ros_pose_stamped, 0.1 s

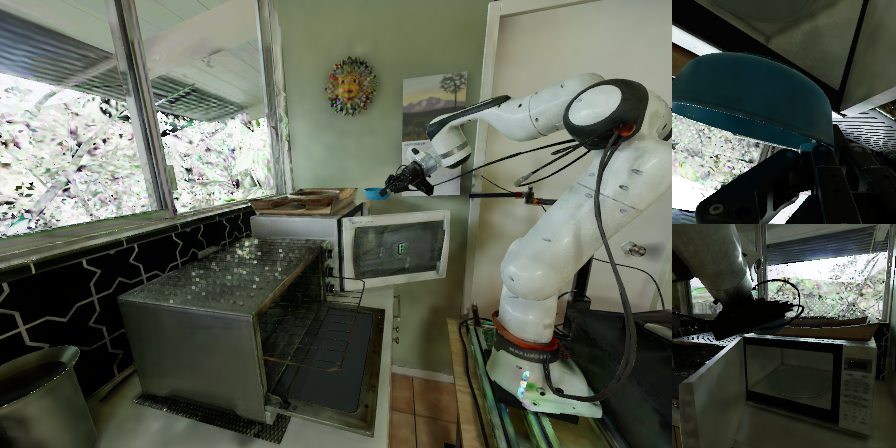R 409 -261 381, 76 40 -51, -59 76 -29, 7. Camera 241 661 477, 36 -90 -23, -93 -36 -4
pose: {position: {x: 0.4092, y: -0.2608, z: 0.3809}, orientation: {x: -0.348, y: 0.795, z: 0.036, w: 0.495}}
gripper: {position: 0.0068}

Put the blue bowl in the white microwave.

pose: {position: {x: 0.4236, y: -0.2944, z: 0.3841}, orientation: {x: -0.342, y: 0.794, z: 0.040, w: 0.501}}
gripper: {position: 0.0000}
